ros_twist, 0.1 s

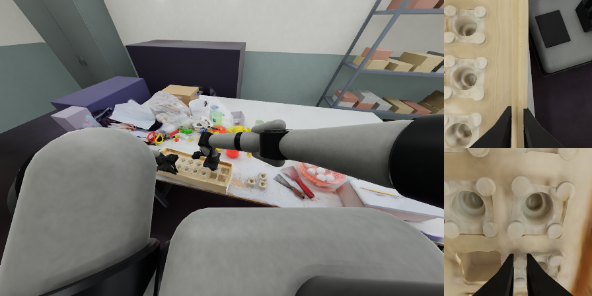R 473 106 71, 1 0 -100, 96 -29 1, 10. L 443 309 82, -18 -54 -82, -95 30 1, 9. Base. Camera 63 58 664, 70 -1 -72, -1 -100 0

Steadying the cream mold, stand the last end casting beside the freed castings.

right_twist: {linear: {x: 0.004, y: 0.002, z: 0.051}, angular: {x: 0.04, y: -0.03, z: 0.03}}
right_gripper: {position: 0.000}
left_twist: {linear: {x: 0.000, y: 0.000, z: 0.000}, angular: {x: 0.00, y: 0.00, z: 0.00}}
left_gripper: {position: 0.000}
cmd_vel: {linear: {x: 0.000, y: 0.000}, angular: {z: 0.00}}
